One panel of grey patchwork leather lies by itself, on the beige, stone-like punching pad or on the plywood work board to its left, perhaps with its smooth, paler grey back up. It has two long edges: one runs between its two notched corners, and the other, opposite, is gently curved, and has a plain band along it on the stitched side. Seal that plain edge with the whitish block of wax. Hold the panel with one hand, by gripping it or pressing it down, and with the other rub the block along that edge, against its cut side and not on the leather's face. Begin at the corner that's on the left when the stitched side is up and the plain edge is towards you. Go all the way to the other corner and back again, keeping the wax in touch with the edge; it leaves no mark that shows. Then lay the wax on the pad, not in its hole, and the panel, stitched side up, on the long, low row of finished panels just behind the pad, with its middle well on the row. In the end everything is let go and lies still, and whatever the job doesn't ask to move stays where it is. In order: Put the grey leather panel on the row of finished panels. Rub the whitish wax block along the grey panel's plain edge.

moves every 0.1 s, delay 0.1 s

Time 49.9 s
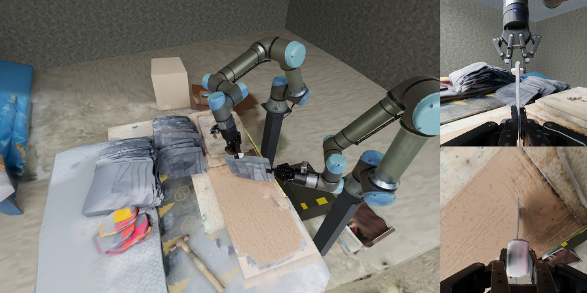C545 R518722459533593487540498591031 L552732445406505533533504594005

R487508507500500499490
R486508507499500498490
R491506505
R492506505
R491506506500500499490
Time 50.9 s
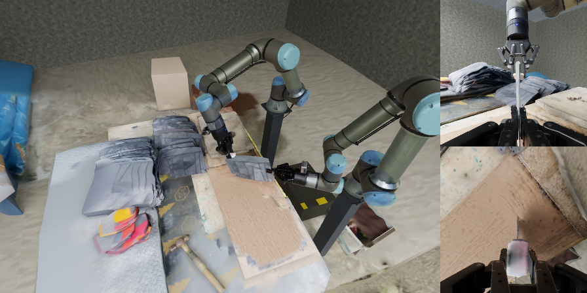C545 R509727463538591485540498591031 L552732445406505533533504594005

R494505504499500497490
R495505504499500497490
R494505504498501496490
R495505503499500497490
R495505503499500497490
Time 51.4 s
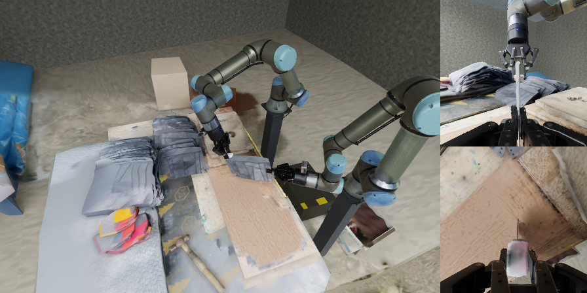C545 R506728465543589483541498591031 L552732445406505533533504594005

R498504502
R497503502499500497490
R498503502498500495490
R497504502498500494490
R497504502498500495490
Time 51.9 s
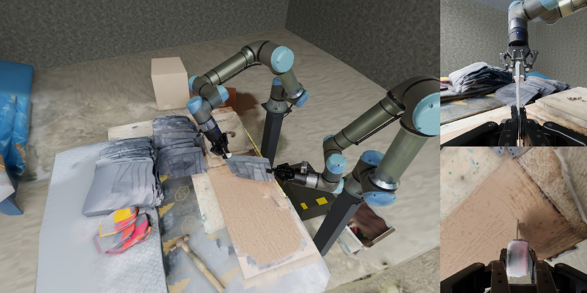C545 R505729465547586481541498591031 L552732445406505533533504594005

R497504502499500496490
R498503502498500496490
R498503502499500496490
R498503502499500496490
R499503501
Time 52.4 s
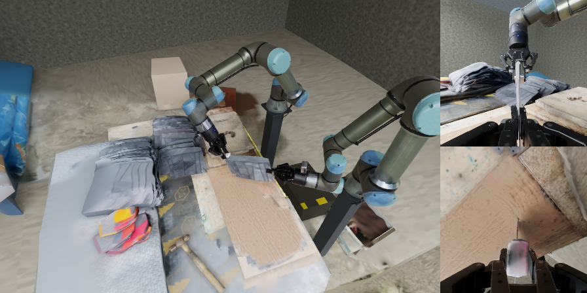C545 R503730466553582478541498591031 L552732445406505533533504594005

R499502501499500497490
R499502501499500497490
R499502501498500496490
R498503501498500496490
R498503501498500496490
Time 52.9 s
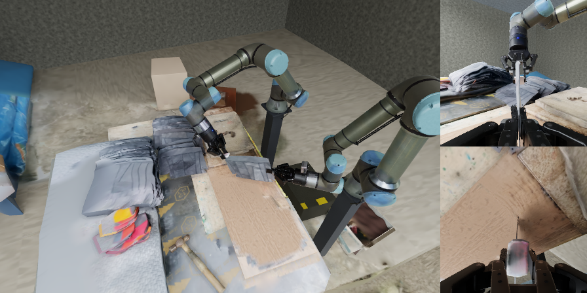C545 R503731466557579476541498591031 L552732445406505533533504594005

R498503502499500496490
R499502502499500496490
R498502502499500496490
R499502501
hold
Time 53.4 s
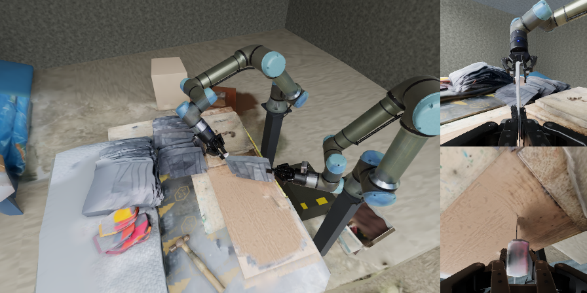C545 R502731467562574474541498591031 L552732445406505533533504594005

hold
hold
hold
hold
R501501499
R500500500
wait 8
R501499500
R503498499501500503490
R504498498503500506490
R507496497504500510490
R509494495505499511490
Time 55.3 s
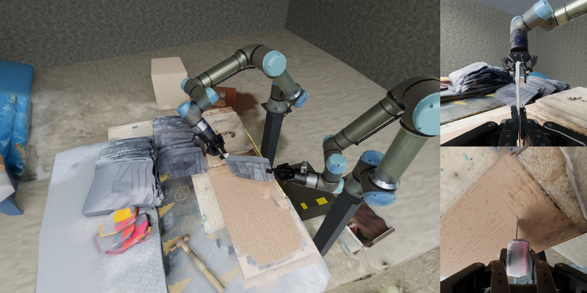C545 R502731467558578476541498591031 L552732445406505533533504594005

R513491494504499511490
R515490492504499509490
R517490493503500506490
R516491492503500505490
R516491493502500504490
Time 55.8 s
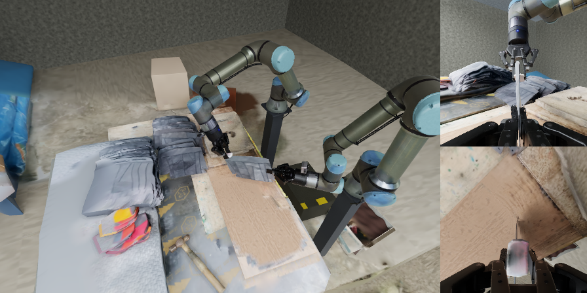C545 R506728465546587481541498591031 L552732445406505533533504594005

R515492492501499503490
R516492493501499503490
R516492492
R516492492501500503490
R515493493
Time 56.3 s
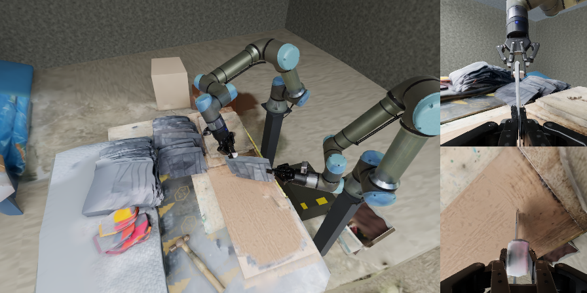C545 R512725462542589483541498591031 L552732445406505533533504594005

R516492493501500502490
R517492493
R516492493501500502490
R512494494
R512495495
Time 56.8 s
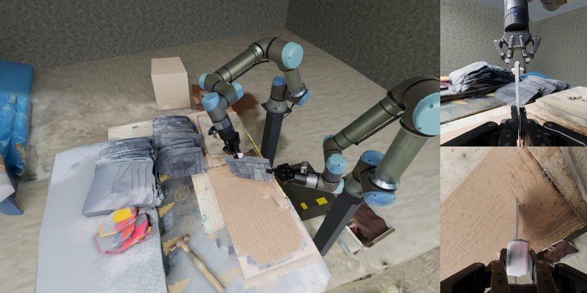C545 R518722459539591485541498591031 L552732445406505533533504594005

R512494494501499501490
R516492493501499502490
R516492493
R511495496500500502490
R512495495501500503490
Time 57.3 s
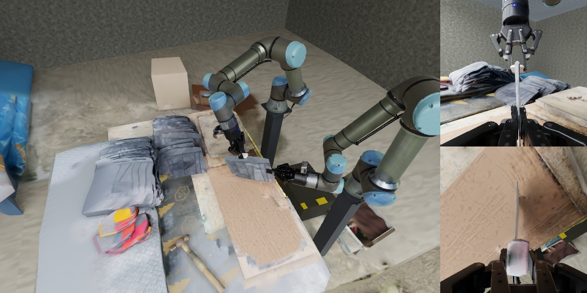C545 R524720456537592486541498591031 L552732445406505533533504594005

R513495495501500504490
R516494493502500504490
R516494494501500503490
R516494494502500504490
R517495494502500505490
